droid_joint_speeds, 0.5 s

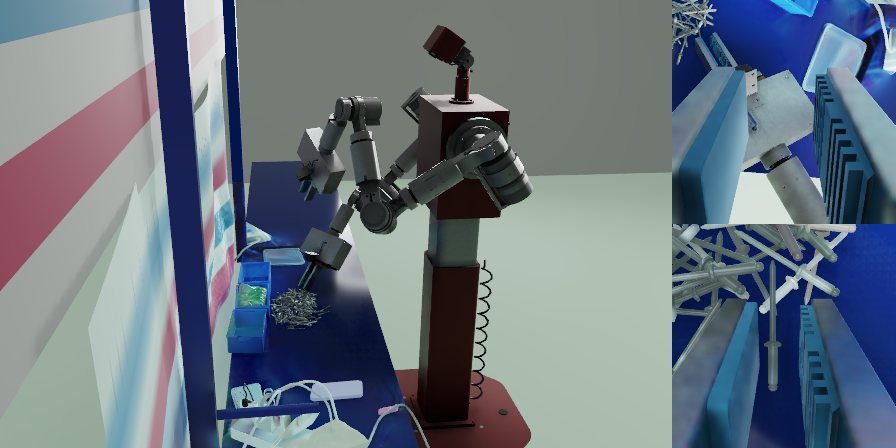R joints 134 -91 10 80 14 -60 -132, 431 -10 24, 52 39 -76, 59 -81 0, 12. L joints -146 -93 125 -111 -50 114 -99, 428 107 345, 26 -52 -81, 37 -73 58, 20. Camera 518 1777 866, -9 -93 -34, -100 10 0

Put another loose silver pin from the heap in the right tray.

[-0.01, 0.00, -0.01, -0.02, -0.01, 0.03, 0.00, 0.85, 0.00, 0.00, 0.00, 0.00, 0.00, 0.00, 0.00, 0.73]
